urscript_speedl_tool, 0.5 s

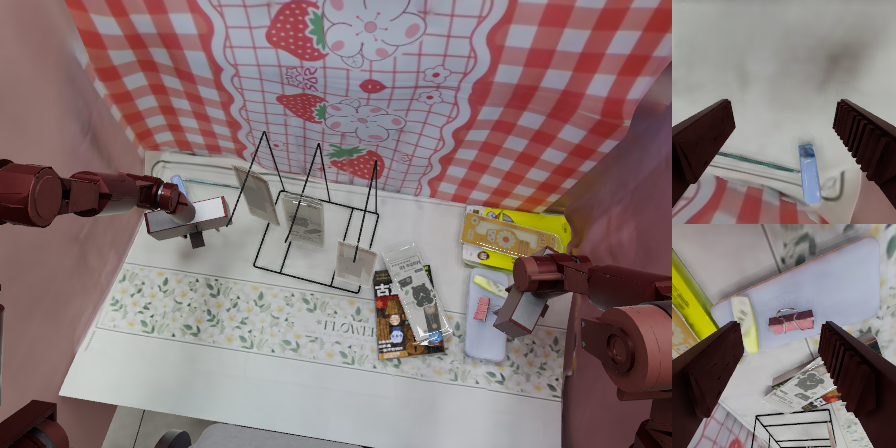R 351 1027 290, -6 99 12, -53 7 -84, 48. L -313 1083 479, -7 97 22, -97 -1 -25, 68. Camera 1146, 0 91 41, 100 0 0

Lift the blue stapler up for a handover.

speedl(in_tool([0.000, 0.000, 0.000, 0.00, 0.00, 0.00]), a=5) # right
rq_move(121) # right
speedl(in_tool([-0.164, 0.050, 0.029, -0.06, -0.31, -0.25]), a=5) # left
rq_move(69) # left
